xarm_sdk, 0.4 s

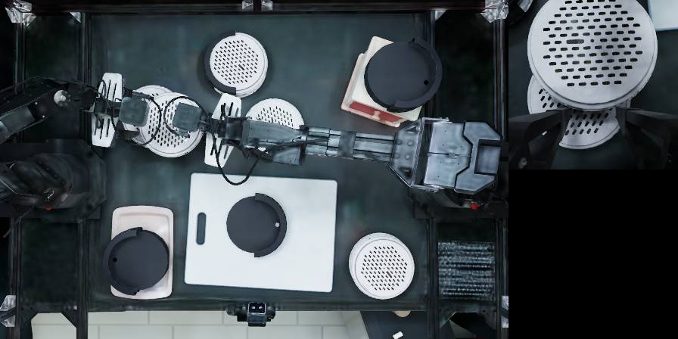R 119 111 63, 15 49 -86, -96 27 -1, 4. L 141 274 72, -7 -36 -93, -99 16 1, 50. Camera 2 -5 867, 3 1 -100, 0 -100 -1
right.set_servo_cartesian([119.0, 111.2, 62.9, -179.2, 30.6, -105.4])
right.set_gripper_position(61)
left.set_servo_cartesian([141.2, 274.5, 72.5, 179.1, -21.5, -98.7])
left.set_gripper_position(690)

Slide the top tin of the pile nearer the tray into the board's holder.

right.set_servo_cartesian([73.3, 85.8, 90.1, -179.9, 33.4, -103.5])
right.set_gripper_position(52)
left.set_servo_cartesian([90.4, 225.8, 86.0, 180.5, -23.7, -99.1])
